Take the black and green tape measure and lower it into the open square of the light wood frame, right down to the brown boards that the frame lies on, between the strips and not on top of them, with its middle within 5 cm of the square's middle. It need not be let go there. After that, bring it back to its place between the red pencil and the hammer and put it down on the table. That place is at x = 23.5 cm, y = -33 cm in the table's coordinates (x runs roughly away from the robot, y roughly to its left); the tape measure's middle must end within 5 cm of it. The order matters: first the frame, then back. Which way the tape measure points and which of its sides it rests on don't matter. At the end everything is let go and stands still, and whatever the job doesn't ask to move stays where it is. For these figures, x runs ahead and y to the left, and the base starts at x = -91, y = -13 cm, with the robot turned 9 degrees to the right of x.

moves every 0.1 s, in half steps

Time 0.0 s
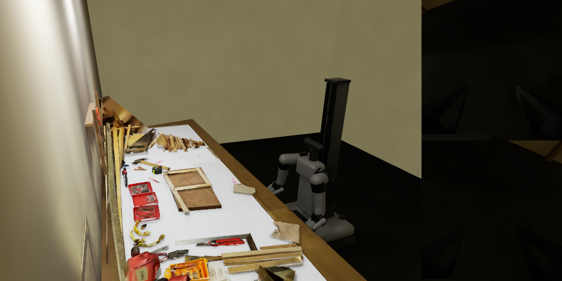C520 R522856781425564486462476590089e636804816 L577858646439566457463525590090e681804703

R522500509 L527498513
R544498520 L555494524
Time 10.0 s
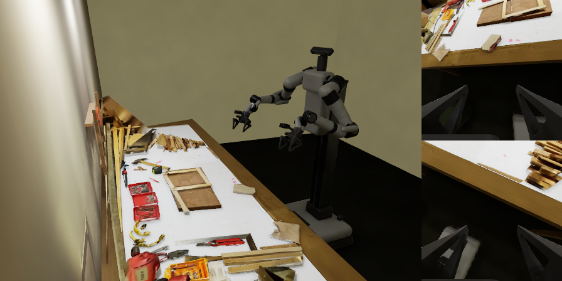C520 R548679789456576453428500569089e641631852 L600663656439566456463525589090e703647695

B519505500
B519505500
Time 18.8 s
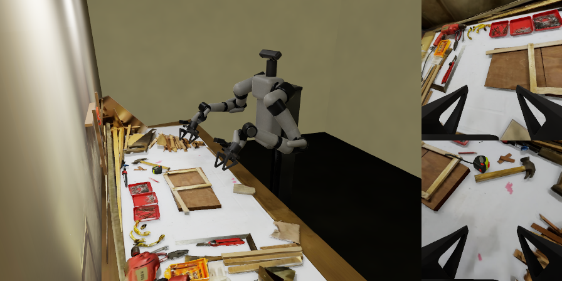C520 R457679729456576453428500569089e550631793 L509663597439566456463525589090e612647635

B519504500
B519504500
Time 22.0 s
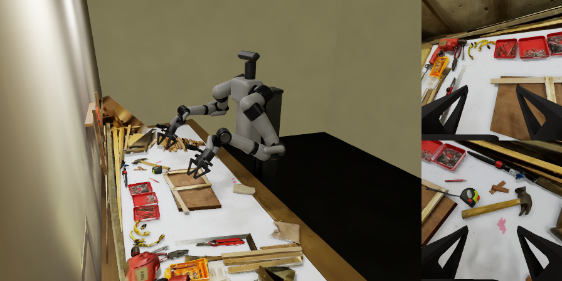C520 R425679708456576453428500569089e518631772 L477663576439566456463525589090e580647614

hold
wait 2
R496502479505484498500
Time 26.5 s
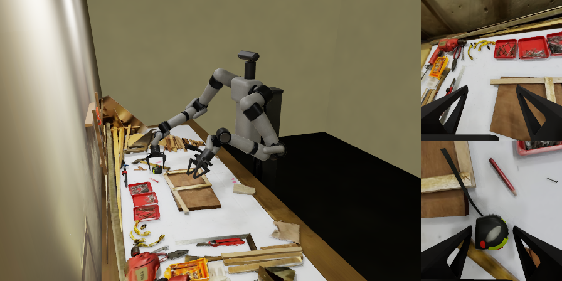C520 R421702674510591461402502480075e483621743 L476663576439566456463525589090e580647614

R501516498
R501514498
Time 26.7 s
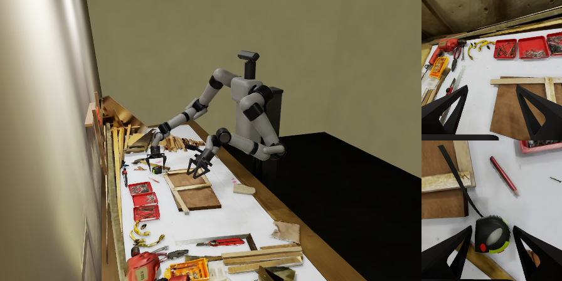C520 R421703673510591461402502480075e483622743 L476663576439566456463525589090e580647614

R498510499499504502471
R497504501499504502471
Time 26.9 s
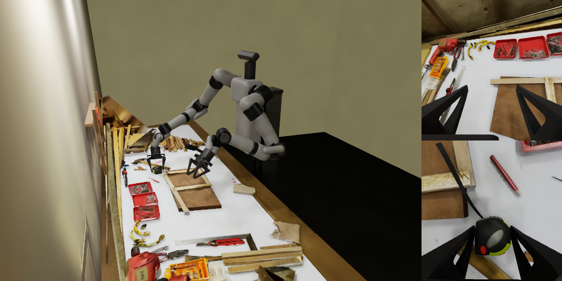C520 R421704673510591461402502480061e484622742 L476663576439566456463525589090e580647614

R497502501499502502482
R497502501499502502488
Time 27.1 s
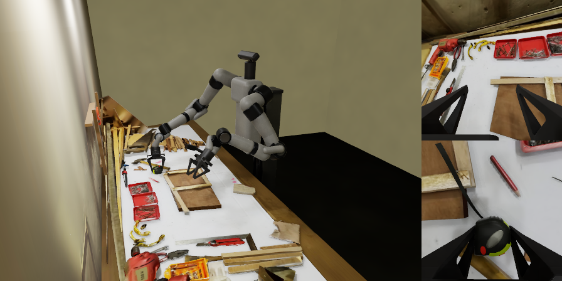C520 R421704673510591461402502480058e484622742 L476663576439566456463525589090e580647614

R497502503500502500488
R497502501500502500488
hold
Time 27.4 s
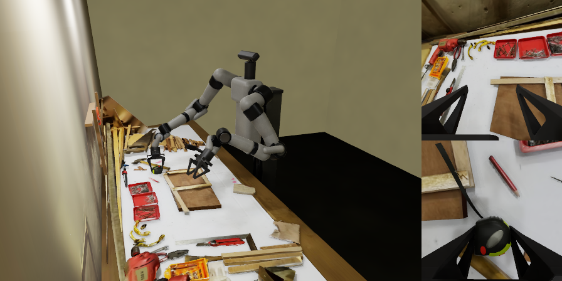C520 R421704673510591460402502480058e484622742 L476663576439566456463525589090e580647614

hold
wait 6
R505462498
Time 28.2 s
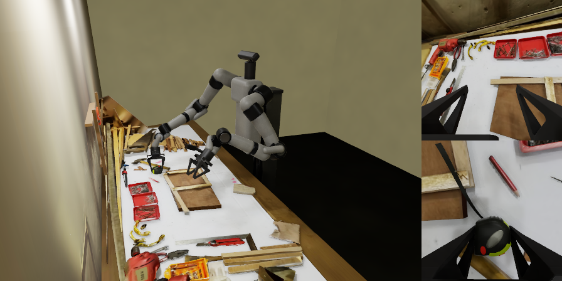C520 R421704673509591461402502481058e484622743 L476663576439566456463525589090e580647614

R511424494
R536408469
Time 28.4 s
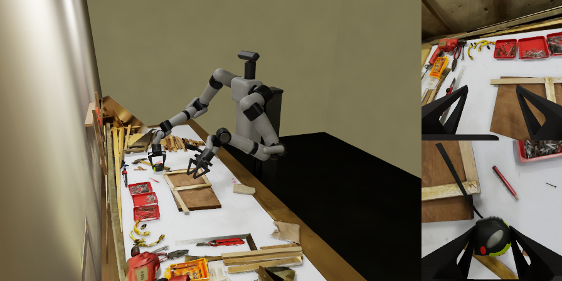C520 R424697671509592461402502482058e484620746 L476663576439566456463525589090e580647614

R555418453
R566448447
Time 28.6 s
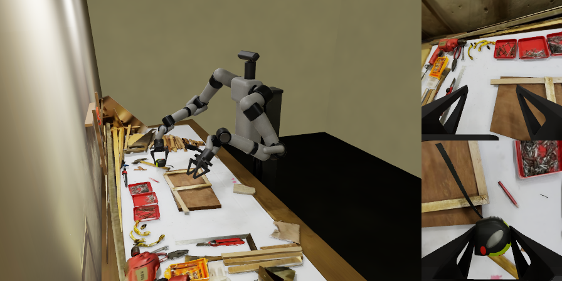C520 R430690667509592461402502481058e484618748 L476663576439566456463525589090e580647614

R564474452
R556480457
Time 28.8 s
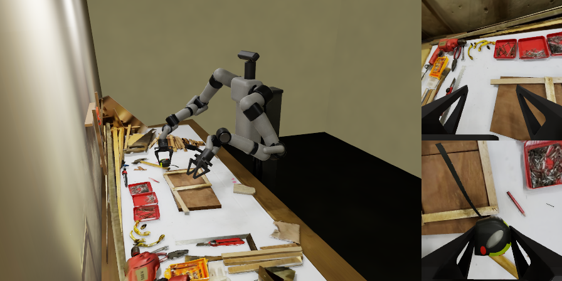C520 R436688663509592462402502481058e484618748 L476663576439566456463525589090e580647614

R536484469
R537488465
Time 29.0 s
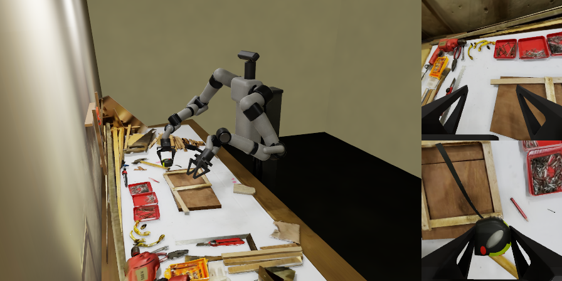C520 R438687660509592462402501480058e484619748 L476663576439566456463525589090e580647614

R550494460
R567492445
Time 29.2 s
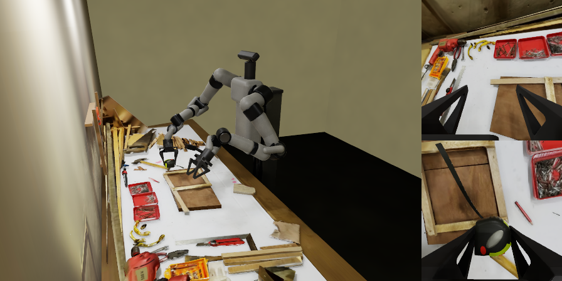C520 R445687656509592462402502481058e485620746 L476663576439566456463525589090e580647614

R547492458
R536496465
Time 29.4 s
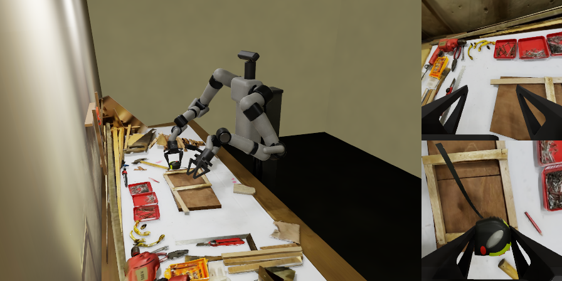C520 R450687652511592462402503481058e485622745 L476663576439566456463525589090e580647614

R541502462
R557500449
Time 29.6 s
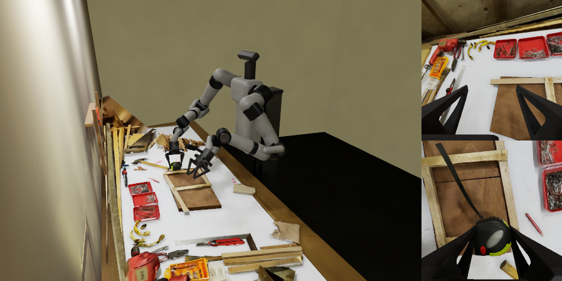C520 R454688649509592462402502482058e486623743 L476663576439566456463525589090e580647614

R548498459
R535508466
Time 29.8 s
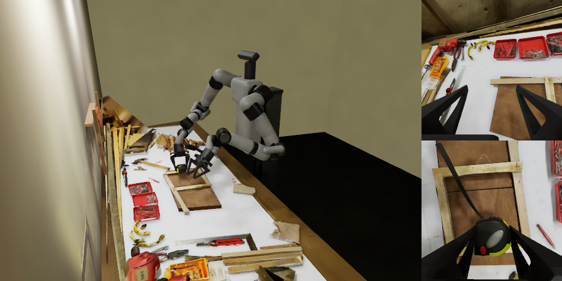C520 R460689646511592461402503480058e486625740 L476663576439566456463525589090e580647614

R530516469
R535518466
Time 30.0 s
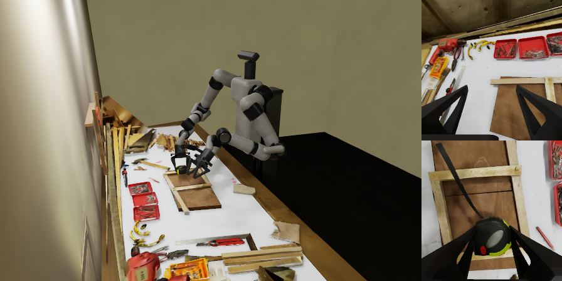C520 R462690642509592461402501481058e487627739 L476663576439566456463525589090e580647614

R536518473
R513522488
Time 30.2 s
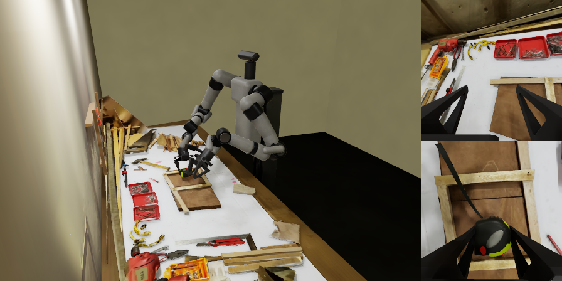C520 R466693641511592461402503480058e488629737 L476663576439566456463525589090e580647614

R505522493
R500520496
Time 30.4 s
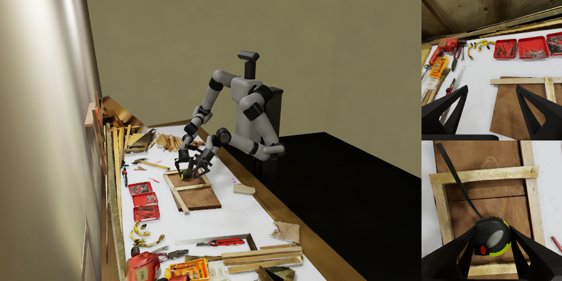C520 R466696641510592462402503481058e489630736 L476663576439566456463525589090e580647614

R503514493
R500508494
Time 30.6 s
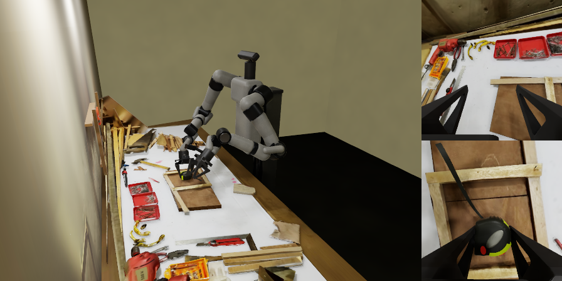C520 R466697640510592462402503481058e490631736 L476663576439566456463525589090e580647614

R500506496
R499508497
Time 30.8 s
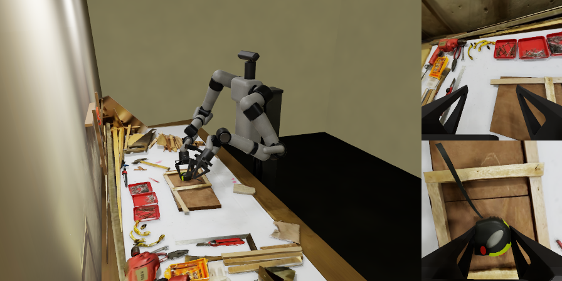C520 R466698640510592462402503481058e490631736 L476663576439566456463525589090e580647614

R500508496
R498506495
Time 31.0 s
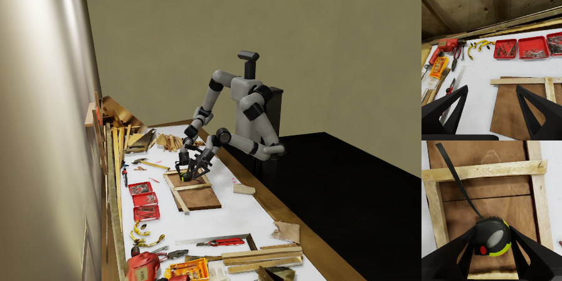C520 R466699640510592462402503480058e490632735 L476663576439566456463525589090e580647614

R498504495
R499506497
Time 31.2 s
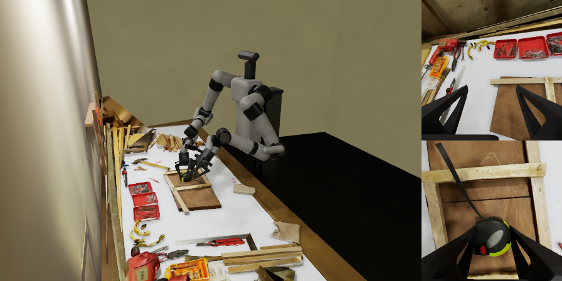C520 R466699639510592461402502480058e490632735 L476663576439566456463525589090e580647614

R499506502
R501506503
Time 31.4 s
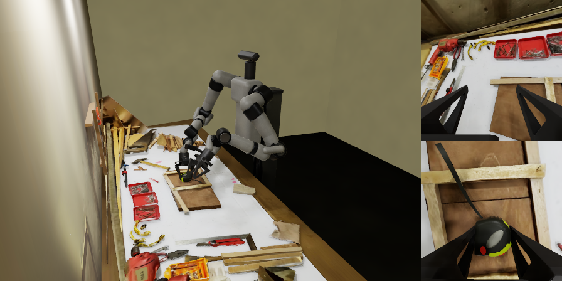C520 R466699639510591461402502480058e490632735 L476663576439566456463525589090e580647614

R500506504
R500504504
R500504504
R501504503
R501504503
R500506504
R489470511
R478434517
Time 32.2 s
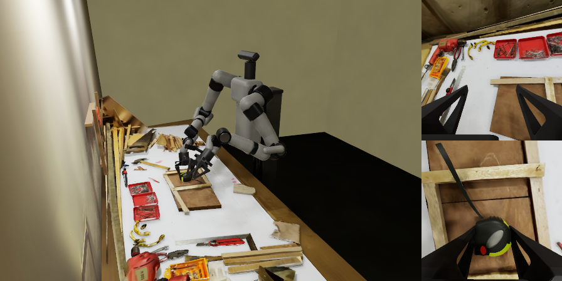C520 R466698640509592461402502481058e490631736 L476663576439566456463525589090e580647614

R456430525499504502490
R433444527
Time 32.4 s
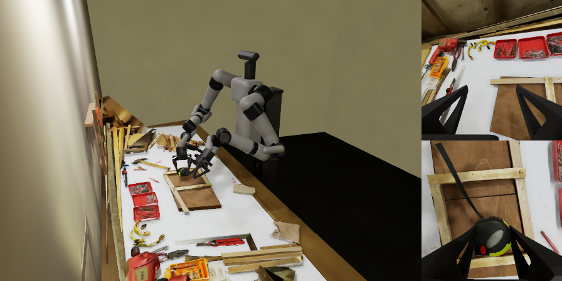C520 R460691642507592460402500482058e488628738 L476663576439566456463525589090e580647614

R433466538500504500490
R464478525
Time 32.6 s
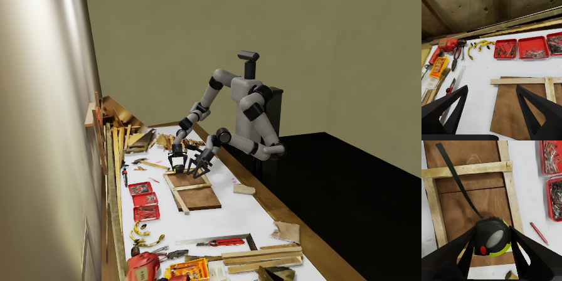C520 R454689646506592461401500484058e486626740 L476663576439566456463525589090e580647614

R459482522
R452486528499502497490
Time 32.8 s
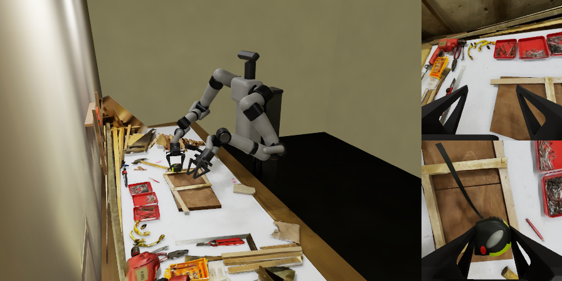C520 R451688648507591460401501484058e486624741 L476663576439566456463525589090e580647614

R433484538
R450486530
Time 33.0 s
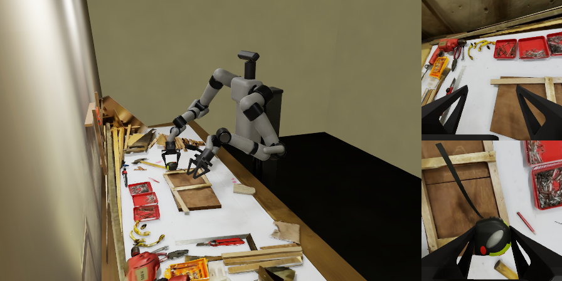C520 R444688652506592460401500486058e485623743 L476663576439566456463525589090e580647614

R458492524500502500490
R451496526
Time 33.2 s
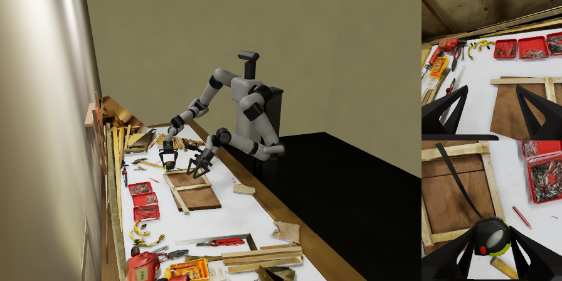C520 R441688654506592461401500486058e484621744 L476663576439566456463525589090e580647614

R435494534499502497490
R452488524
